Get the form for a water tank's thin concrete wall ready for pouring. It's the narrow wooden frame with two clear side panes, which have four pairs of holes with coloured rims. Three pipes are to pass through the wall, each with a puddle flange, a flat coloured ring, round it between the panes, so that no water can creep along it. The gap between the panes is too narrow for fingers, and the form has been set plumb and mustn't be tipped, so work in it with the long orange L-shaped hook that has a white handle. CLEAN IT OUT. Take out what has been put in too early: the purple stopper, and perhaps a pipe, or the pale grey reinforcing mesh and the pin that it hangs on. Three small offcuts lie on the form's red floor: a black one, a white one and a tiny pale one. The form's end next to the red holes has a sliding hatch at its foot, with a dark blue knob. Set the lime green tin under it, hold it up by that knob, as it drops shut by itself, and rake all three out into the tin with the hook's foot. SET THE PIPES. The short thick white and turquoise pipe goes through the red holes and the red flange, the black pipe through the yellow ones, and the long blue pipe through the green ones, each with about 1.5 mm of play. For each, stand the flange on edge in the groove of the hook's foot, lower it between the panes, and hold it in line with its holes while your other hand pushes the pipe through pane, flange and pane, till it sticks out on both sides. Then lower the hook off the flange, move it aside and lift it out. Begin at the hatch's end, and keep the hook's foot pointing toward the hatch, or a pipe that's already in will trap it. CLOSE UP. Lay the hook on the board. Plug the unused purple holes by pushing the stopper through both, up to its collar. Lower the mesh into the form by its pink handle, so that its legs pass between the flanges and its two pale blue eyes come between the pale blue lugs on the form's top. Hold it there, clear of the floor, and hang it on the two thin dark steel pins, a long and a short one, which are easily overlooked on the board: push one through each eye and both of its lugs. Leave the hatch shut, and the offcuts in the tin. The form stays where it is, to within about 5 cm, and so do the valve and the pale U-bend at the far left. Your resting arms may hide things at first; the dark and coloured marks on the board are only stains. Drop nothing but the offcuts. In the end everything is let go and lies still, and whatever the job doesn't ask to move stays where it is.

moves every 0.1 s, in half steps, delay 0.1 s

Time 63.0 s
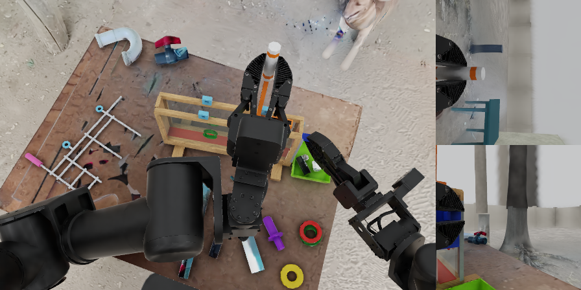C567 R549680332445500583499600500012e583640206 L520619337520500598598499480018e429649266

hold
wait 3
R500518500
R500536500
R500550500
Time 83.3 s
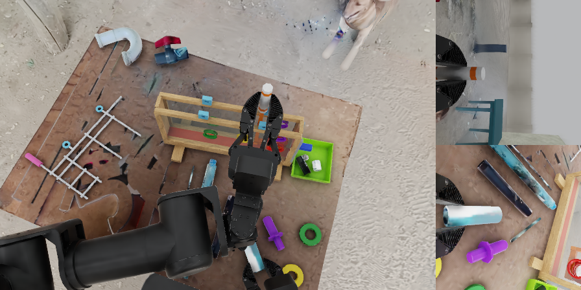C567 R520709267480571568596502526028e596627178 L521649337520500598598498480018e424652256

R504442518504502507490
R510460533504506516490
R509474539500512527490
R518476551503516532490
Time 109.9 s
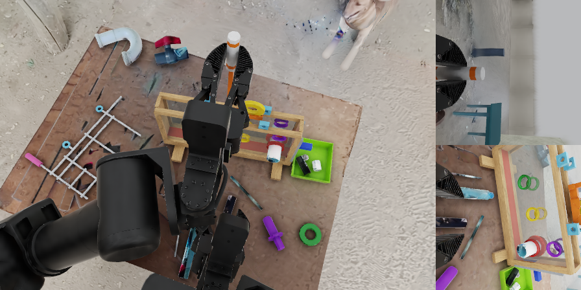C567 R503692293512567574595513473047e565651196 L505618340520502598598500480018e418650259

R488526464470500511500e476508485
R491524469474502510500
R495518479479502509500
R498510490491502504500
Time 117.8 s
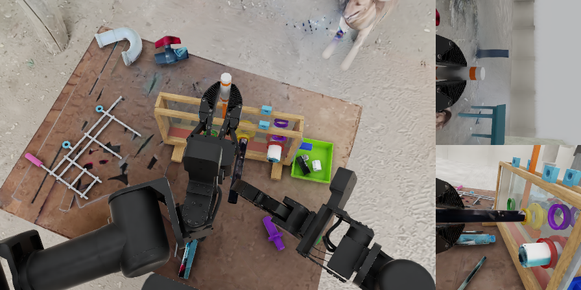C567 R509686306430542557545589491019e583641194 L502646340519502598598499481018e410650249

R502502510
R505502513
R506500515
R505500511
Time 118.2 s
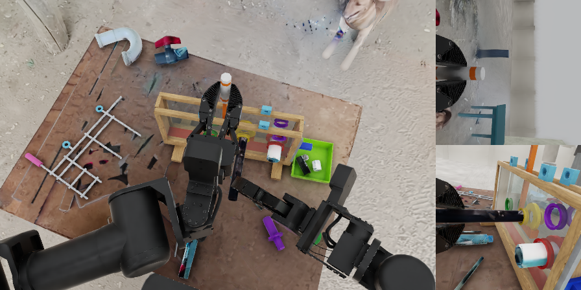C567 R509686307429542557545589491019e583641195 L502646340519502598598499481018e410650249

R504500509
R505500511
R505500513
R505500513
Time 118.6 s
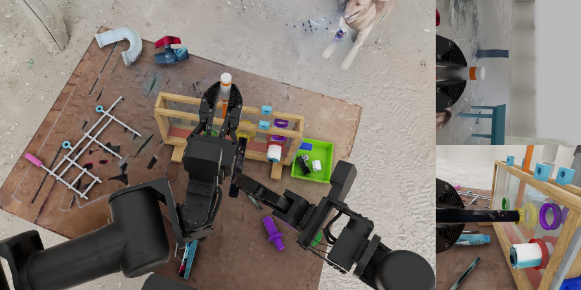C567 R509686309429542557545589491019e583641197 L502646340519502598598499481018e410650249

R505500511
R505500511
R505500511
R505500513
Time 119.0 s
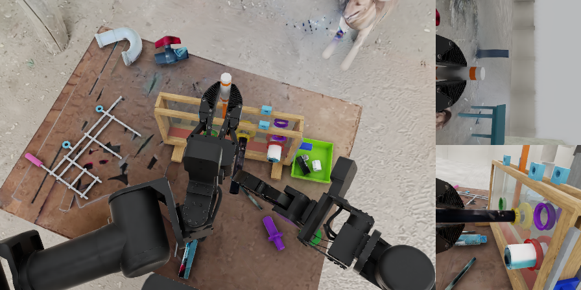C567 R510686311429542557545589491019e582641199 L502646340519502598598499481018e410650249

R505500513
R505500511
R505500511
R505500513
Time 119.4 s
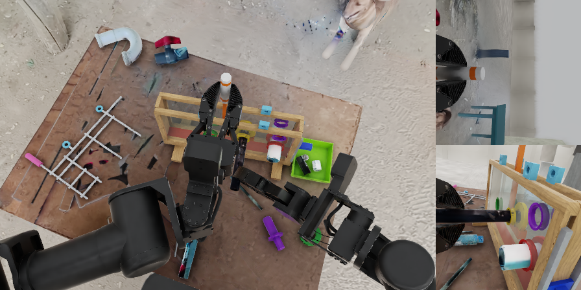C567 R510686313429542557545589491019e582641200 L502646340519502598598499481018e410650249

R505500513
R505500513
R504500509
R505500511
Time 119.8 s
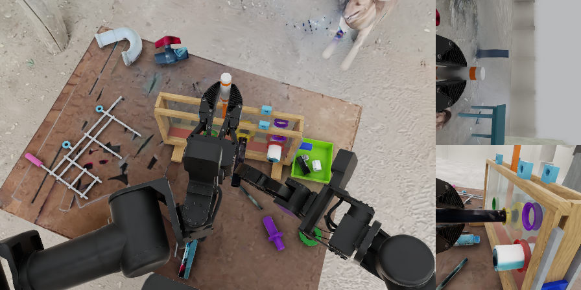C567 R510686315429542557545589491019e582641202 L502646340519502598598499481018e410650249

R505500511
R505500513
R505500513
R505500511
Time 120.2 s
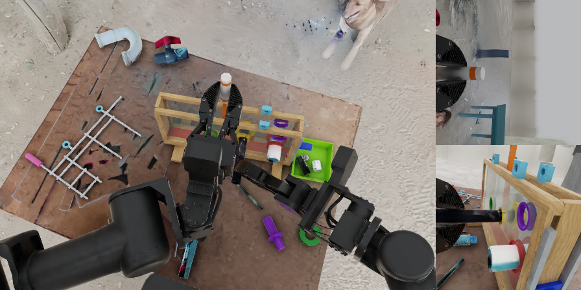C567 R511686316429542557545589491019e582641204 L502646340519502598598499481018e410650249

R505500511
R505500511
R505500513
R505500513
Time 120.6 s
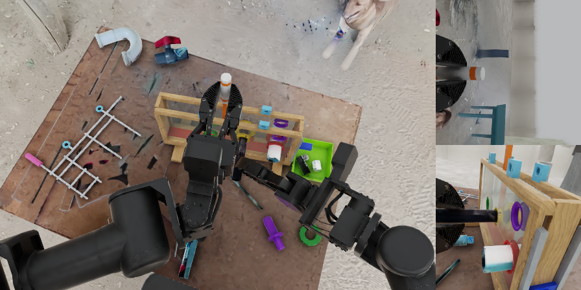C567 R511686318429542557545589491019e581641205 L502646340519502598598499481018e410650249

R505500511
R505500511
R505500513
R505500513
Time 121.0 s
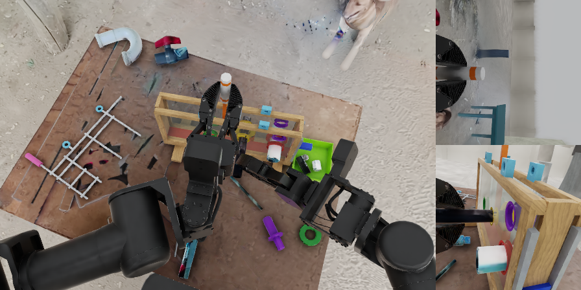C567 R511686320429542557545589491019e581641207 L502646340519502598598499481018e410650249

R505500513
R505500511
R505500511
R505500513
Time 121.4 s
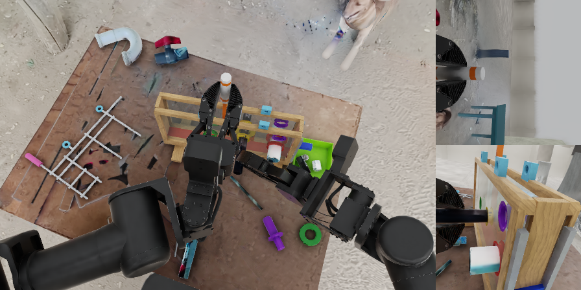C567 R512686322429542557545589491019e581641209 L502646340519502598598499481018e410650249

R505500513
R505500513
R505500511
R505500511
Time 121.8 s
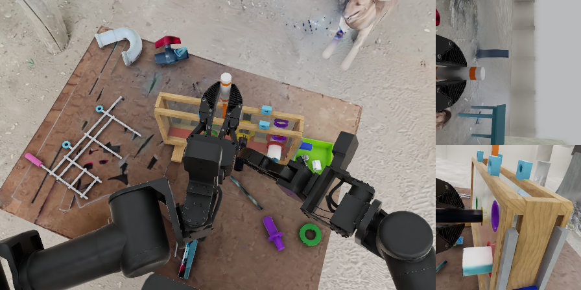C567 R512686324429542557545589491019e580641211 L502646340519502598598499481018e410650249

R505500511
R505500513
R505500513
R505500511
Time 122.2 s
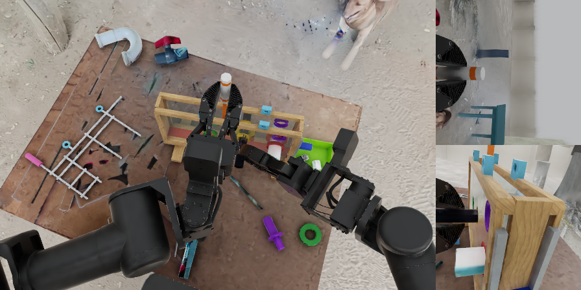C567 R512686325429542557545589491019e580640212 L502646340519502598598499481018e410650249

R504500507
R503500503
R503500503500500500516
R504500501500500500516
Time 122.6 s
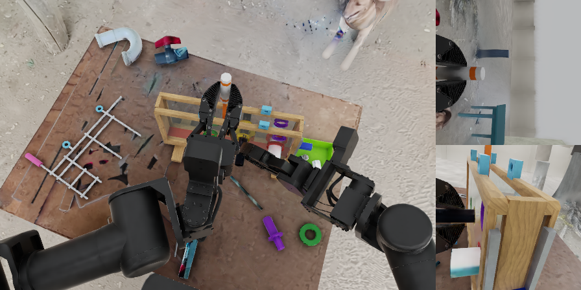C567 R512686326429542557545589491019e580640213 L502646340519502598598499481018e410650249

R502500501500500498515
R502502500500500498507
hold
hold
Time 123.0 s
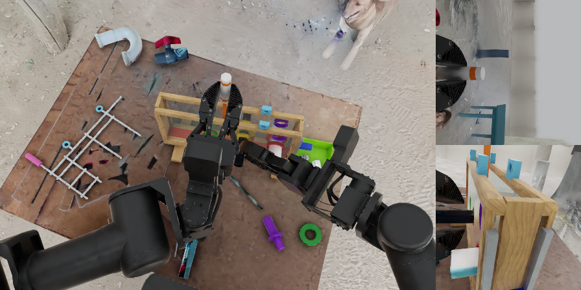C567 R513686327429542557545589491034e580640213 L502646340519502598598499481018e410650249

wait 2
R521490483 L500518498
R542480468 L500536498
R552492457495500487500 L480532503
R545508455493498477500 L458516506
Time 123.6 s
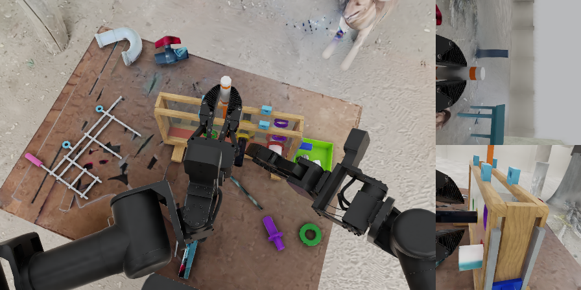C567 R518684323430544557547588490034e583638210 L502649340519502598598498481018e409650248

R536516453491496471507 L445502511
R538526452490498465507 L447502510
R536526451489498463510 L447502510
R536526451488498466507 L446502508
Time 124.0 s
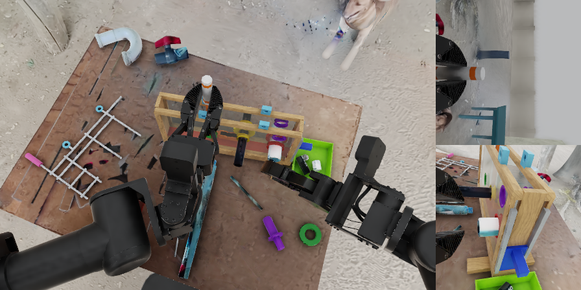C567 R527688314442563552566574485040e589635204 L493650342519502598598499481018e401647248

R529524458489498470508 L468472503
R522522462492496473506 L488442501
R519518465493496477500 L500422500
R524520464492498475506 L500420502
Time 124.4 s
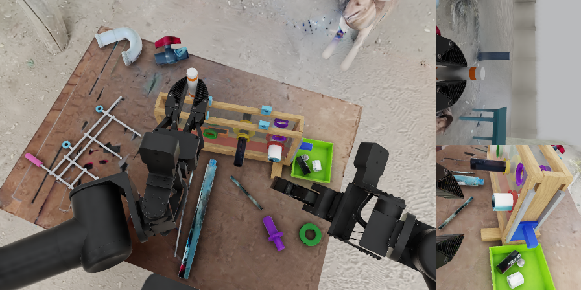C567 R534692306457577547580556482048e592633202 L487644343519503598598499481018e396644249

R524522462492498473505 L504420501
R519520465491496478500 L504428501
R524524462490496474505 L524442497e524504531
R533526457490498467500 L541452492e545514533
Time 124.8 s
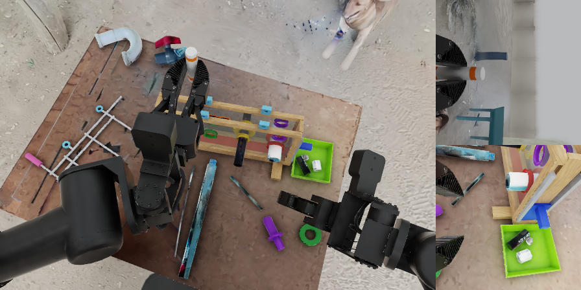C567 R540697300472586542590539480053e593632201 L488630343518503598598499482018e398644253

R518516471494498481500 L533470492
R514516472494498483506 L529474493
R524520470493498477505 L531480493
R518518469493498479500 L535474492
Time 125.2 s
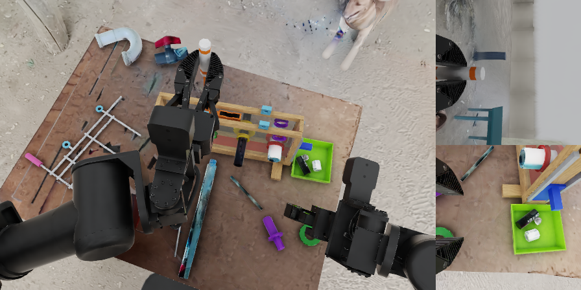C567 R546700294487592537595522479059e593632200 L495624341518503598598499482018e405646257

R508510480495498489500 L521484495
R507508484496498491505 L518486496
R510512481495498489500 L516488496
R509510484495498489500 L518488496
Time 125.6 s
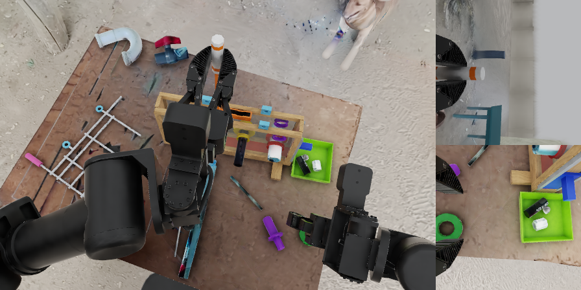C567 R549702290496594534597512479063e593632200 L499621340518502598598499482018e411648260

R505508487496498491500 L514490497e523510495
R502506489497498495500 L512494497e522510491
R502506491499498494500 L508494498
R504504491499500494500 L508496498
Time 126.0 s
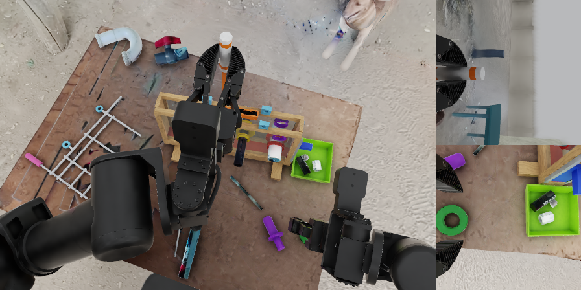C567 R551704288502595532598505479065e593632200 L502619340519502598598499481018e415649259

R502506489497500495500 L508494500
R500508490497500495500 L508494498
R496506493 L504496499
R497502497e507492503 Le508506490
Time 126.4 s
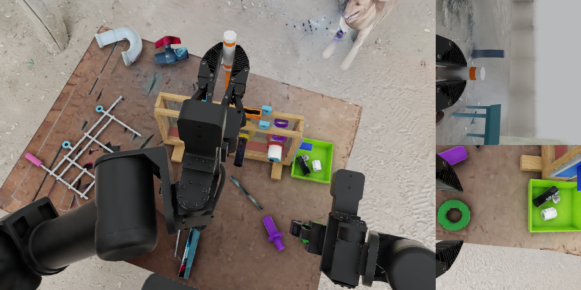C567 R552705286506595531598500479065e593632200 L503618340519502598598499481018e417649260

R497502497e507492503 Le506506488
hold
hold
hold
